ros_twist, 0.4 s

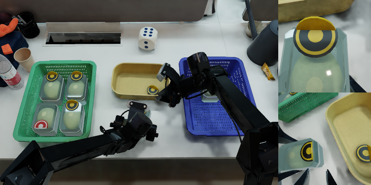R 421 -61 137, 6 75 -66, 90 -33 -29, 25. L 346 19 54, 63 -16 -76, -24 -97 0, 78. Camera -1 4 872, 51 1 -86, 2 -100 0

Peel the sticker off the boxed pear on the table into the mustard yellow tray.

right_twist: {linear: {x: -0.006, y: 0.021, z: -0.002}, angular: {x: 0.04, y: 0.05, z: 0.10}}
right_gripper: {position: 0.024}
left_twist: {linear: {x: -0.002, y: 0.001, z: 0.000}, angular: {x: 0.00, y: 0.00, z: 0.00}}
left_gripper: {position: 0.063}
